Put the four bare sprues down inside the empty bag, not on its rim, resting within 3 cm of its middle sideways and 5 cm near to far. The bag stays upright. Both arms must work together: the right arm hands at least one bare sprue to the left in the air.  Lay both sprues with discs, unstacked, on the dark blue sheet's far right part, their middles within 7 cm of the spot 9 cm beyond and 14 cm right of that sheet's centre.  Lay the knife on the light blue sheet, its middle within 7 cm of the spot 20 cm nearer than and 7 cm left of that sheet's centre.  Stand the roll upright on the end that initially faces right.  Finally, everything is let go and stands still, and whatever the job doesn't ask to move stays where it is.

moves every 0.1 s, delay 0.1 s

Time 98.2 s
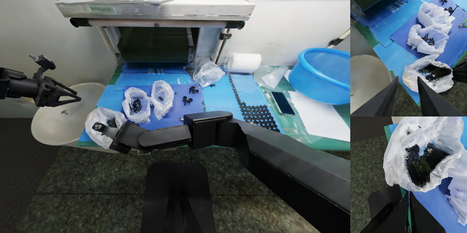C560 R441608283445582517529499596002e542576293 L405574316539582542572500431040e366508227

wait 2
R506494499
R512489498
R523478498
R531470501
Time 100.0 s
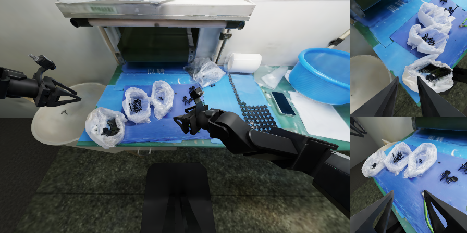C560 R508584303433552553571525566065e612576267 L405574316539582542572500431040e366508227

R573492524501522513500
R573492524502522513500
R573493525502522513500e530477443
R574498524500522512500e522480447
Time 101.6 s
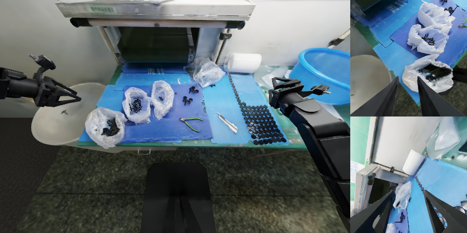C560 R617577340508518598540590481065e627575218 L405574316539582542572500431040e366508227

R527491513502508506500
R520491510502506503500
R509491506501503502500
R503491505
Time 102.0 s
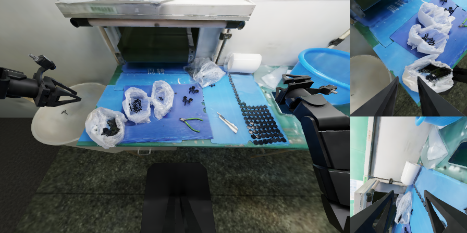C560 R624577343515519597532592477065e625578221 L405574316539582542572500431040e366508227

R500490504
R499491504
R499491504
R499491504
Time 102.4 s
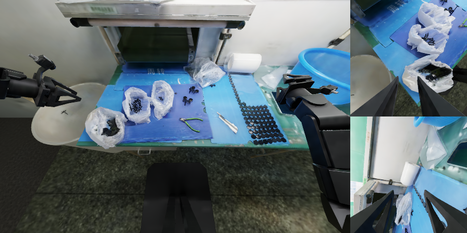C560 R624577343515519597532592477065e625578221 L405574316539582542572500431040e366508227

R500493503
R499496501
R499497501
R499497501
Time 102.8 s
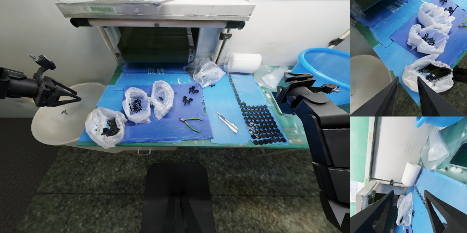C560 R624575344515518597532592478065e625578222 L405574316539582542572500431040e366508227

R500498500
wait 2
B503501505
B507502511
B510504516
B513505517
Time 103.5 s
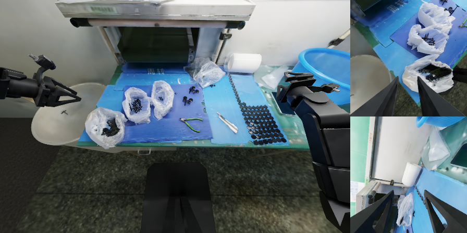C560 R624575345515517597532592479065e624578224 L404574316539582542573500431040e366508227

B514505520
B514505520
B514505520
B514506520
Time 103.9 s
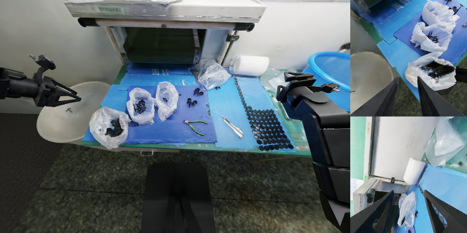C560 R622577346515517597532592479065e623580224 L403576317539582542573500431040e365510228

B514506520
B514506519
B514505519
B514505519
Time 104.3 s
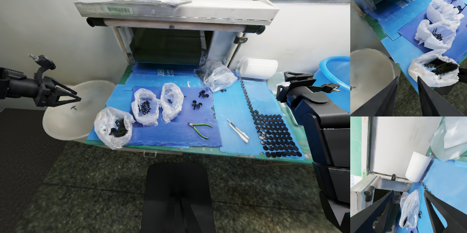C561 R627577346516517597532592478065e627580224 L407576320539582541572500431040e368510231

B514505519
B514505520
B514506520
B514506520
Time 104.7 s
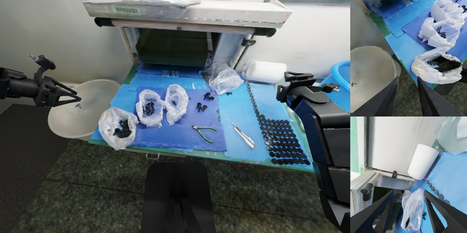C561 R623577347513517598532592479065e626580225 L404576314538582542574500433040e367510225

B514506520
B514505519
B514505519
B514505519
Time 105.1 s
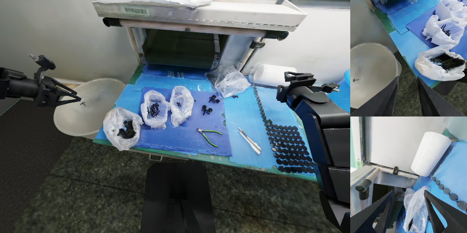C560 R624577346514517597532592479065e626580224 L405576316539582542573500432040e367510226

B514505519
B514505520
B514505520
B511504514
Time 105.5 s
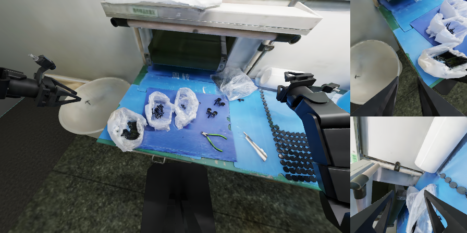C561 R625574346515517597532592479065e626577223 L405573317539582542573500431040e367507228

B508503508
B505502504
hold
hold
